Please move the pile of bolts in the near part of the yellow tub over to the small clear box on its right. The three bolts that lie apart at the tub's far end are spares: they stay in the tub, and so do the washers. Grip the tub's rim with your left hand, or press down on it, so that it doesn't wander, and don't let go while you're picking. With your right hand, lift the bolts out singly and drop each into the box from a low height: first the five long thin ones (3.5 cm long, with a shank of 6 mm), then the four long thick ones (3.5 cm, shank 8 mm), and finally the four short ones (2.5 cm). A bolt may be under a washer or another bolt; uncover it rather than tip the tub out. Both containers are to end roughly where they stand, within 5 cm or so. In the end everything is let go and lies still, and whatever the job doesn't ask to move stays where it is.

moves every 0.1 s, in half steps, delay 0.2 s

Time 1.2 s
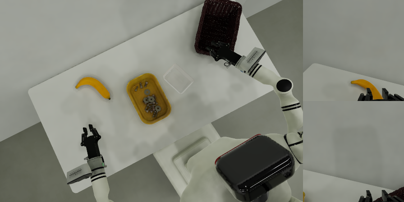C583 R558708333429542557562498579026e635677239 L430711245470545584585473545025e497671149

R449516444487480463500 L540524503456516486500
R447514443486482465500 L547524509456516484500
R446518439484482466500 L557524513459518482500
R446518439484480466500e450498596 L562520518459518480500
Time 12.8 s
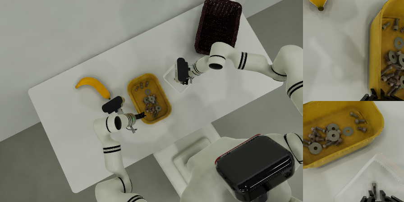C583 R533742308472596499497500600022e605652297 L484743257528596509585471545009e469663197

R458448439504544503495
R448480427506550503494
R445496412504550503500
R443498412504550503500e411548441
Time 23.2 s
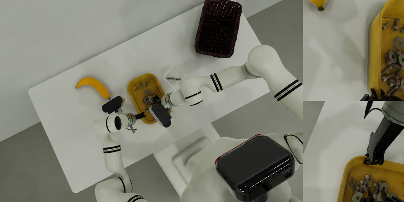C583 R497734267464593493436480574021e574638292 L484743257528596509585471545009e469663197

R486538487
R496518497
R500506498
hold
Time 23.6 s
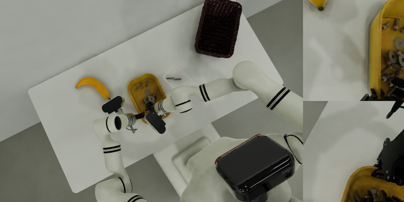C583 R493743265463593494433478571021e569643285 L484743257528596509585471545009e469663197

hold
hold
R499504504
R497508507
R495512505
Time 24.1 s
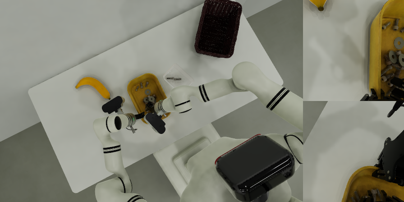C583 R493743266464593494433478571021e568644284 L484743257528596509585471545009e469663197

R494514499
R494514497
R496514497
R496514497
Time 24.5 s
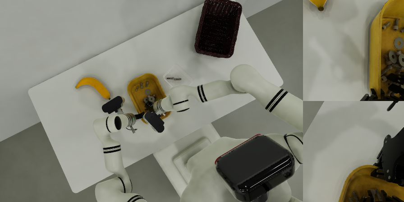C583 R492746266464593494433478571021e567646282 L484743257528596509585471545009e469663197

R496514497
R494514497
R496512497
R496510497
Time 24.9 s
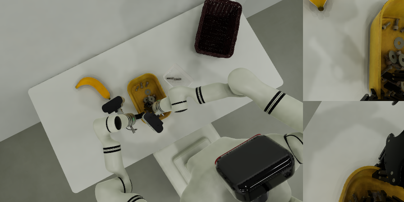C583 R491748266464593494433478571021e567647280 L484743257528596509585471545009e469663197

R498508500
R498506500
R500504500
R500500500
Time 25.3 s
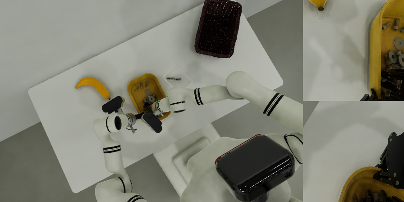C583 R490750266463593494433478571021e566648279 L484743257528596509585471545009e469663197

hold
hold
hold
R500504500500500500487
R498506500500500500487
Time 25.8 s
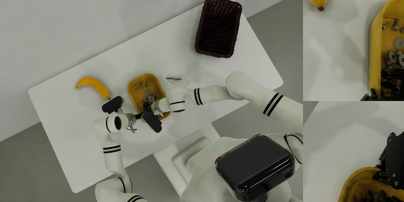C583 R490750266463593494433478571020e566648278 L484743257528596509585471545009e469663197

R500506498500500500492
R502504498500500500495
R502504498500500500495
R504504499500500498495
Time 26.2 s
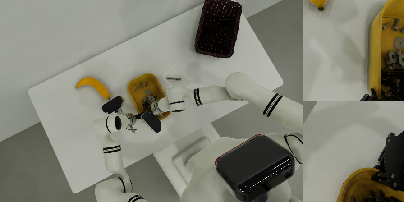C583 R489750266463593494433478571013e566649278 L484743257528596509585471545009e469663197

R504504499
R504504499
R504504499
R504504499
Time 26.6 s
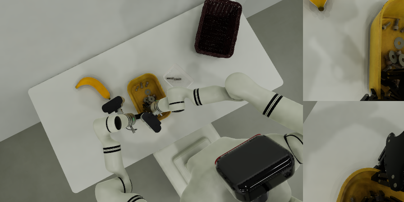C583 R489750266463593494433478571013e566648278 L484743257528596509585471545009e469663197

R506496499
R510488500
R513470506500502502490
R513456517499504504490
R497470540496516509490
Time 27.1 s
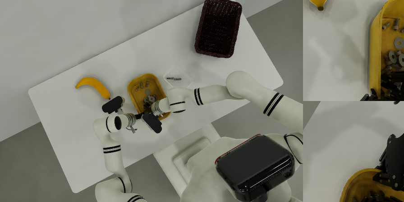C583 R491747265463593493434479572013e567647281 L484743257528596509585471545009e469663197

R479486559491530515490
R471496566489536516490
R469498566488538518490
R470508553491532515490
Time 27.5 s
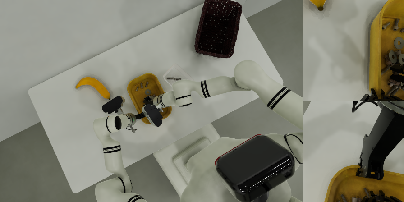C583 R486743276452588496454478586013e572647285 L484743257528596509585471545009e469663197

R469516545492526513490
R474524520495514507490
R483528505498506502490
R487520495
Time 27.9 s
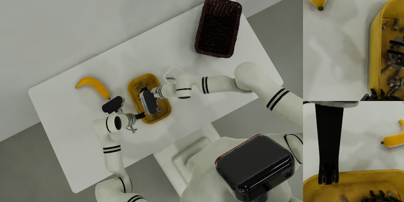C583 R481746284446584501468479592013e572651283 L484743257528596509585471545009e469663197

R488510498
R494504499500500502514
R498502498500500502506
hold
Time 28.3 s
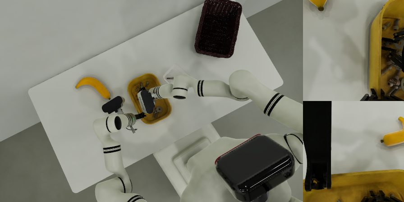C583 R479748284445584500469479593014e570653279 L484743257528596509585471545009e469663197

hold
hold
hold
hold
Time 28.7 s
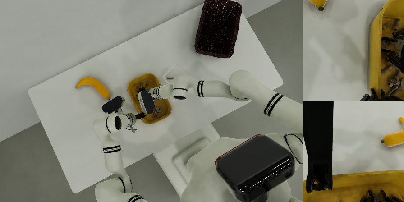C583 R479749284445584500469479593019e571653280 L484743257528596509585471545009e469663197

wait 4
R504492501
R510486502
R523476496498496498500
R533468488497494495500
R538474472491486492508
R542484459487476492508
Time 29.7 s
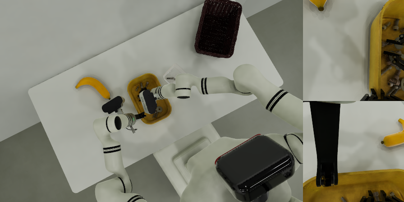C583 R484743281447585496465482592020e574650285 L484743257528596509585471545009e469663197

R535492454481480490506
R528500456483484491500
R516504468487490494494
R508506479493494497494
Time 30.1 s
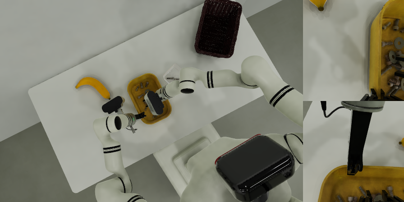C583 R491742273454587480450494587026e577649288 L484743257528596509585471545009e469663197

R500504490
R499500494
hold
hold
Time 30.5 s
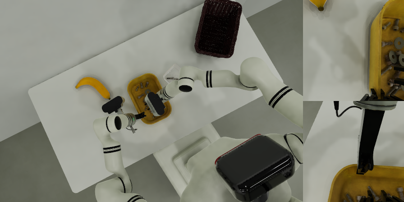C583 R492743271455587478449496586021e577650287 L484743257528596509585471545009e469663197

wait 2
R499502496
R497506493
R495512493
R495514495
R493512495
R491512494
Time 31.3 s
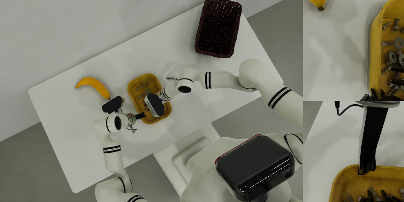C583 R491745270456587477449496586021e576651286 L484743257528596509585471545009e469663197

R491512494
R491512492
R493512493
R493510495
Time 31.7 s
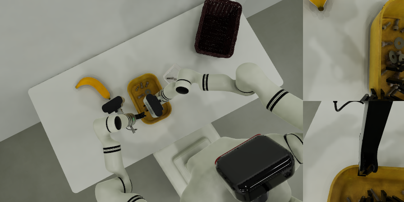C583 R490747269456587477449496586021e574652283 L484743257528596509585471545009e469663197

R493508497e482496487
R495508495
R496508497
R496506497
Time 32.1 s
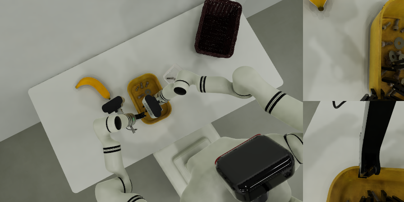C583 R489749269455587477449496586021e572653281 L484743257528596509585471545009e469663197

R496504497
R499504496
R498504498
R498502498
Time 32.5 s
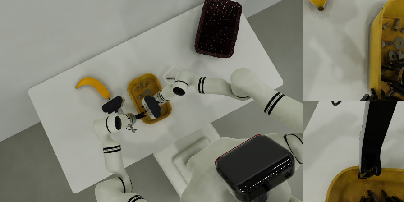C583 R488750268455587477449496586021e571653280 L484743257528596509585471545009e469663197

R500500500
hold
hold
hold
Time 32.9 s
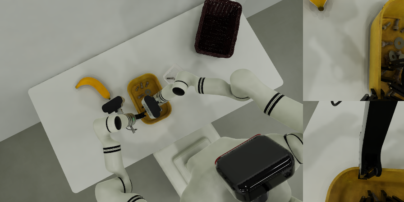C583 R488750268455586477449496586021e570653279 L484743257528596509585471545009e469663197

R498504500500500500479
R496508499500500500479
R497506495500500500490
R501504496500500500495
R502502500500502500495
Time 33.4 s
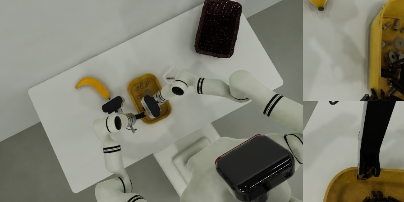C583 R487751268455586477449496586006e570653278 L484743257528596509585471545009e469663197

R502502500500500500495
hold
hold
hold
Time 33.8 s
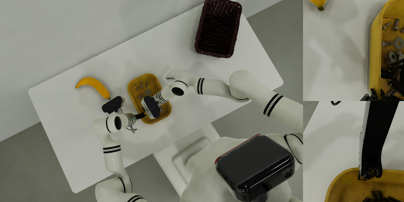C583 R487751268455586477449496586006e570653279 L484743257528596509585471545009e469663197

hold
R507490503
R515478507
R527450517
R537430521
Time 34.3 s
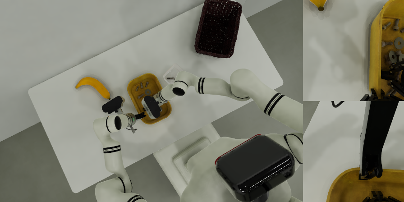C583 R489748268455586477449497586006e573651283 L484743257528596509585471545009e469663197

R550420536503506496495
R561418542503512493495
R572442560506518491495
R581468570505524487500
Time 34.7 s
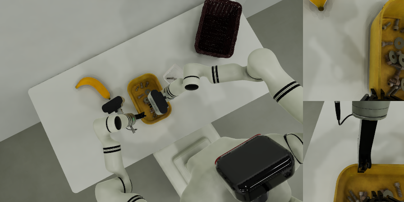C583 R500731275457588481457499590002e584639297 L484743257528596509585471545009e469663197

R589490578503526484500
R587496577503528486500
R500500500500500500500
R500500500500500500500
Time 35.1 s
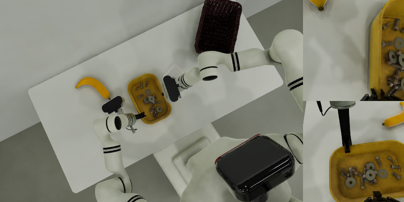C583 R515729289462592489472500596000e592632303 L484743257528596509585471545009e469663197

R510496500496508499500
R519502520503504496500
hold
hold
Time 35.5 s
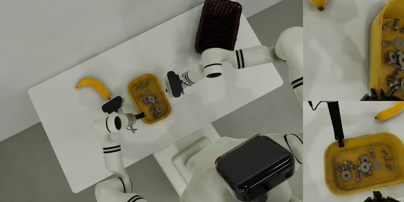C583 R516729289462592489473500596000e593631303 L484743257528596509585471545009e469663197

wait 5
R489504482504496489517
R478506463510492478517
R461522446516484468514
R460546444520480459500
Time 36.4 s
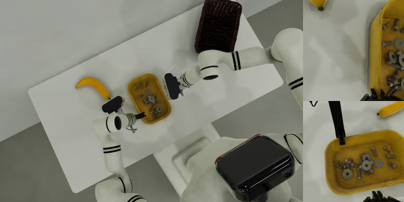C583 R514730286471595492471499596014e584631299 L484743257528596509585471545009e469663197

R470560456513488474500
R482568474503496493500
R494554499
R498534498
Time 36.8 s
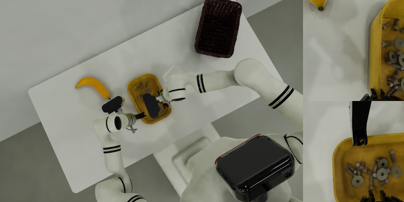C583 R508741278489599499462496592017e565635285 L484743257528596509585471545009e469663197

R498514498
R500504500
hold
hold
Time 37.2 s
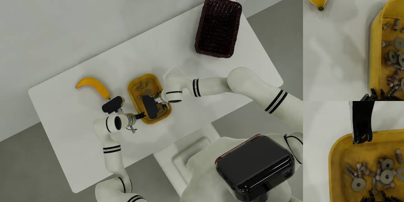C583 R508745278489599499462496592017e563639281 L484743257528596509585471545009e469663197

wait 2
R498506500
R496512499
R496516497
R497516495500502500500
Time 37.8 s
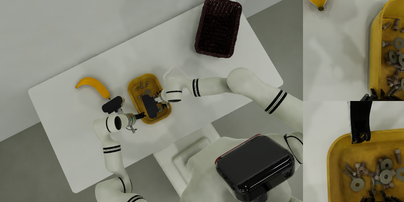C583 R507747278489599499462496592017e563640280 L484743257528596509585471545009e469663197

R496514497
R498508498
R498506500
R498510500
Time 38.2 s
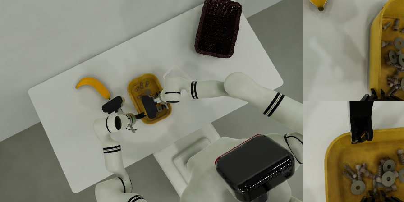C583 R507749278489599500463496593017e562642278 L484743257528596509585471545009e469663197

R498508498
R499506496
R498504498498502500488
R498506498498502500488
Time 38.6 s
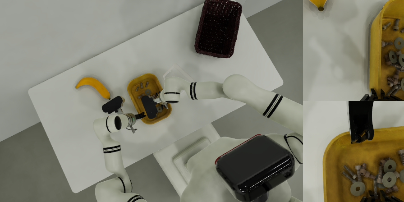C583 R507751278489599500463496593017e562643277 L484743257528596509585471545009e469663197

R500504500500500500494
hold
hold
R500500500
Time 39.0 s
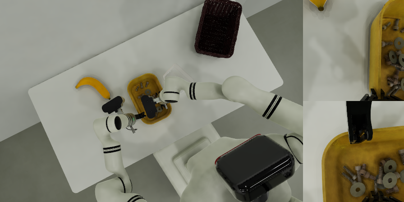C583 R506751278489599499463497593009e561644276 L484743257528596509585471545009e469663197

hold
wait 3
R502490500
R502482500
R505460505
